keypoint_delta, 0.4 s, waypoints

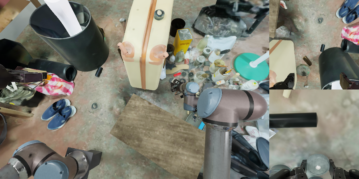R 277 1109 398, -13 93 35, -94 0 -34, 47. L -401 399 212, 8 88 48, -99 0 16, 87. Camera 1129, -8 94 33, 100 8 0

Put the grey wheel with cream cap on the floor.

R500500500514501505486501495
